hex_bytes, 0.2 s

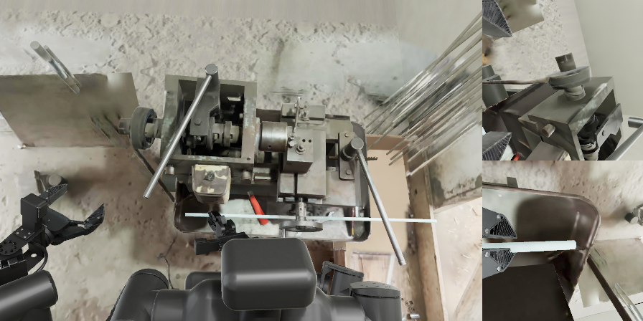R -108 1340 252, -43 70 56, 6 -60 80, 13. L -387 923 230, 35 58 74, 90 2 -44, 108. Camera 1404, 0 95 33, 100 0 0

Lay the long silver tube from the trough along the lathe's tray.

8847FB84584E86581FFFF800800800800800800000
